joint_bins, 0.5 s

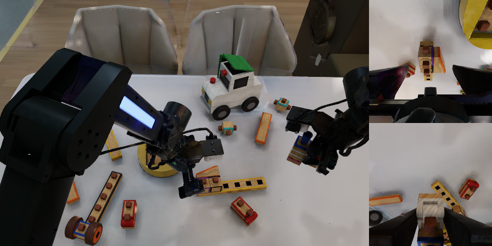R joints -16 102 54 -32 -14 -67, 316 -294 177, 16 20 -96, -79 62 0, 31. L joints -34 140 79 -13 24 54, 352 -47 75, -1 -49 -87, 100 1 -1, 83. Camera 5 27 702, 64 -7 -76, -11 -99 0

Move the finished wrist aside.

128 128 128 128 128 128 0 128 129 128 129 128 128 255
